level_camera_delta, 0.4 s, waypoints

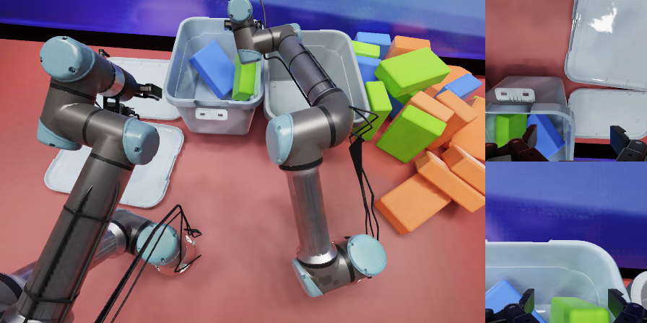R 4 693 996, 5 71 70, 100 -1 -6, 88. L -291 571 519, 4 86 51, -100 1 6, 88. Camera 999, 0 88 47, 100 0 0

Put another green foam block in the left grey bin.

R640476425473478484500
